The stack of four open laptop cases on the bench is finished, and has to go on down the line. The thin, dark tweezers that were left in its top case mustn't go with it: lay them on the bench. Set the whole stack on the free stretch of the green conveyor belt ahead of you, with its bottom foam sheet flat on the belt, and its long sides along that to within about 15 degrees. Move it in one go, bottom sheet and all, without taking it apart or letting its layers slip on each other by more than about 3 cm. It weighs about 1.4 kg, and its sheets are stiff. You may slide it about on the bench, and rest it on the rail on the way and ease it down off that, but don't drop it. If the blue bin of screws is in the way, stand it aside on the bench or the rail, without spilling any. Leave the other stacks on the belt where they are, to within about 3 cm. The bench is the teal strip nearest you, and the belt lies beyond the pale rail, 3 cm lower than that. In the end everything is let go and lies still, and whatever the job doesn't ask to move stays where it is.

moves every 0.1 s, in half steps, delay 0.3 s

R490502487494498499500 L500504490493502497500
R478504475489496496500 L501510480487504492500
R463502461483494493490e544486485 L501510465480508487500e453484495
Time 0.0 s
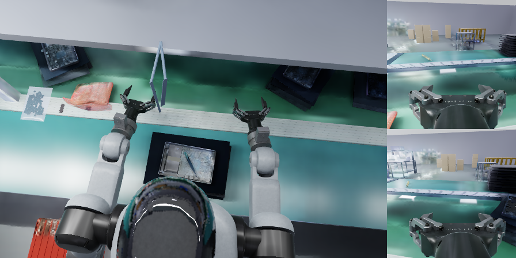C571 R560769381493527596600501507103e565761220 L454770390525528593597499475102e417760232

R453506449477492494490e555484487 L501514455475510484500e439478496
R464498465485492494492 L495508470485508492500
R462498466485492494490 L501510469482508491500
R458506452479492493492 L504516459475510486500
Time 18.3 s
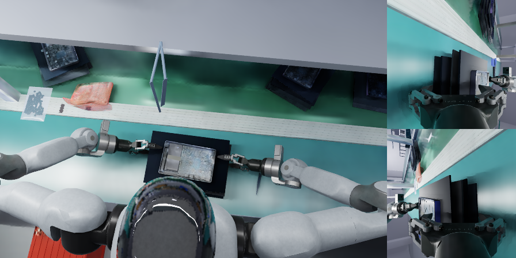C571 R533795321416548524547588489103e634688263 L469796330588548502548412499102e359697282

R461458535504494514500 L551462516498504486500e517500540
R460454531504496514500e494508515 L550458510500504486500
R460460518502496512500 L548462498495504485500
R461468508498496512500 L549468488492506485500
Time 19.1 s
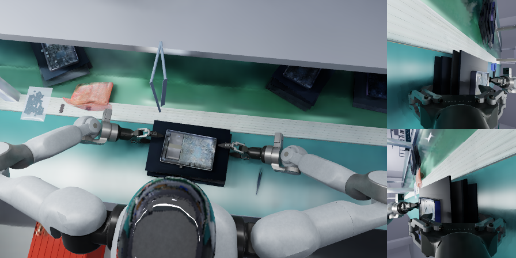C571 R534796331416548524547587489103e633690269 L470796341588548502548412500102e362699289

R480482503501498506500 L525484490497504494500
R482484503 L521486493497502494500
R482486503 L521488491
R482486503 L521486491
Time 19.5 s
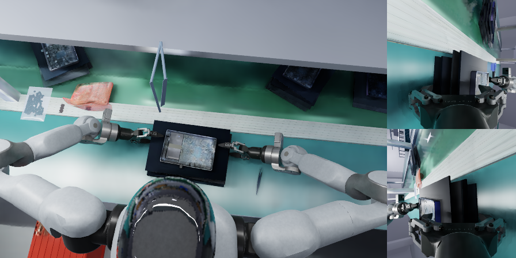C571 R534796331416548524547588488103e633690269 L470796341588547502547412501102e363698290

R482486503 L521486491e507490517
R482486503 L521486491e507490517
R482486503 L521488491
R482486503 L521486491
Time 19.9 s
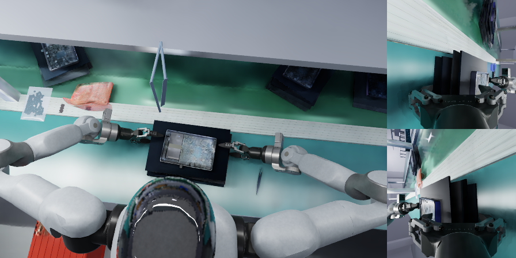C571 R534796331415548524546588488103e632691270 L470796341588547502547412501102e363698290

R482486503 L521486491
R482486503 L521486491
R482486503 L523486490
R468474505503496506500 L535474488499506492500
R456462505504496510500 L549462488500506488500
R458456503508496509500 L546456486504506487500
R458448503512496510500 L546448485508506489500
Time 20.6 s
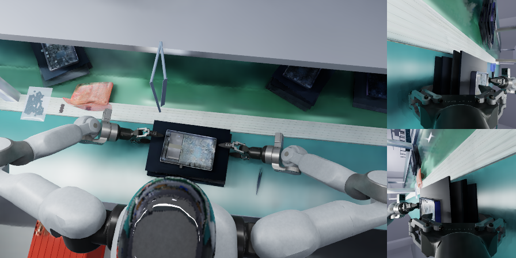C571 R534796331415548523546588488103e633690270 L470796341588547502547412501102e363697291

R460446517512496510500 L547446501508504487500
R461448533510496513500 L547448515504506487500
R463450559508496513500 L551452540502506488500e524496547
R463454575506496511500 L552454559502504486500e532500558
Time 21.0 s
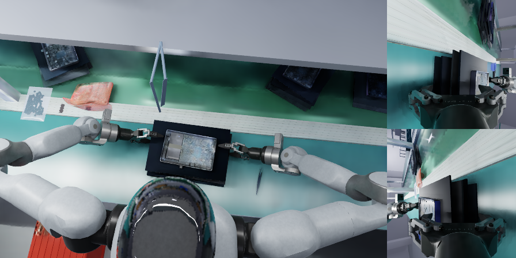C571 R534795331416548524548587490103e633690269 L470795341588548503548412498102e363696291

R463452571506496511500 L551456551502504486500
R461452557506496513500 L548458535500506486500
R459458533502496514500 L547464513496506486500
R458464519500496512500 L545468503494504489500
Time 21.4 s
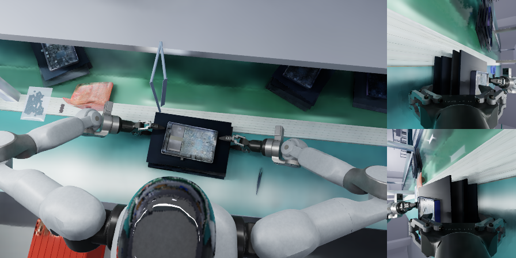C571 R535794340416548525548587492103e631691273 L471794351588547504548412496102e365696296

R473474510499498508500 L528476500495504493500e515484528
R485482508501498506500 L514484502497502496500e512478526
R493488507500500502500 L507490503500502498500
R499494508 L499494504500500500500
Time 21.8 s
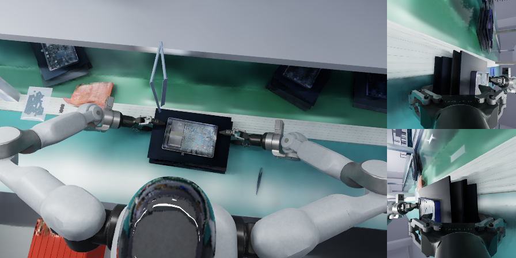C571 R536794345416548525547588490103e630691277 L471795354588547503547412499102e368697299

R503496508500500500500 L493498505
R505500507 L491500506501500504500
R509500505500516498500e506490487 L489500506501486504500e491474497
R511500502498532500500e515490465 L486500504500472502500e480470477
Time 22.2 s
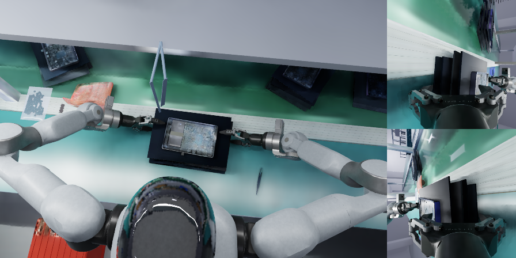C571 R536794345416548524547588490103e630691277 L471795354588547502547412500102e368695301

R508500489496536503500 L484506490498466502500
R504500489498538502500 L488502490496464501500
R502498488498538500500 L492500487496466501500
R500496488496538503500 L492500489498466500500
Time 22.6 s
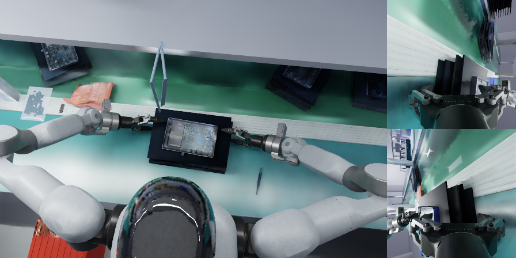C571 R538795347421548537545588483103e631690273 L470795357587547516547412506102e366693298

R500496490496536503500 L494500489498466500500
R500498490498532502500 L494502487498468500500
R497496492498518502500 L498502486498484500500
R495496493e502506486 L500504488
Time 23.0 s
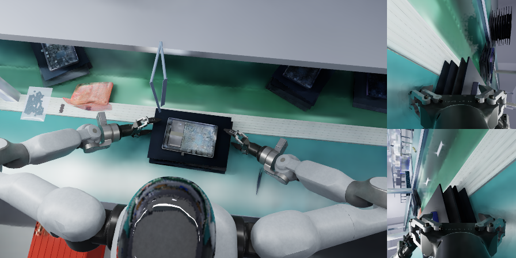C571 R540795347434549558538587470103e634691265 L468795357580547538543412520102e362692290

R502496502e502504488 L496502499
L496502499
L496502499
L494502499
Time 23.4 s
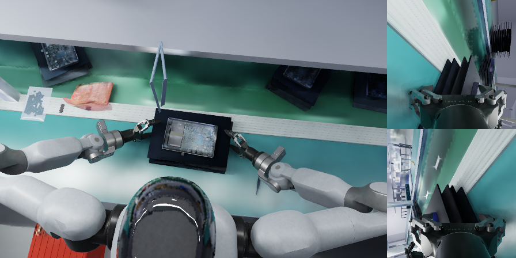C571 R540795345441549564534587465103e634692263 L468795356575547545540412525102e360691288

L496502501
hold
hold
hold
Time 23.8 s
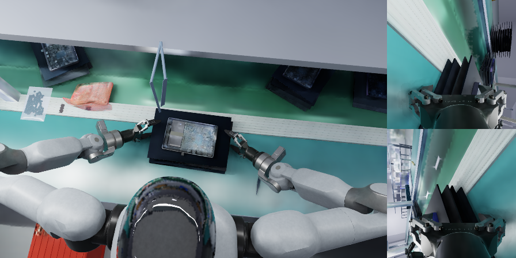C571 R540795345441549564534587465103e634692262 L467795355575548545541412525102e360691288

hold
hold
R494504499 L508504497
R488508500 L515506492
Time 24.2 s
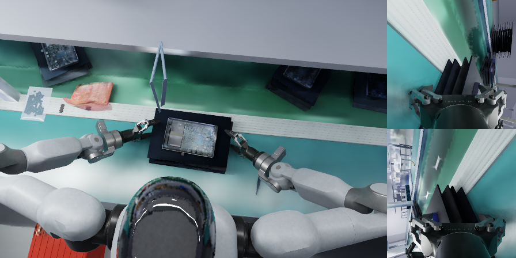C571 R540795346441549564534587465103e634692262 L467795355575548545541412525102e360691288

R480504499 L520504489
R478500502502498502500 L520500489
R476494500 L523496490499502496500
R476492500500498502500 L525496490
R485494492501496504469 L514496486499504496469
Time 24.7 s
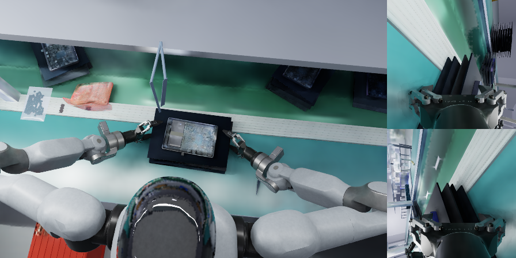C571 R538795345441549564534587465103e634693263 L470796355575548546541412525102e361692289

R490494485503496506469e502508486 L507498481499504496469
R489494483503496506474e501508484 L507496481499504494475
R477480494503496508488 L522480486501504492490
R474472500503496508491 L525474492501504494491
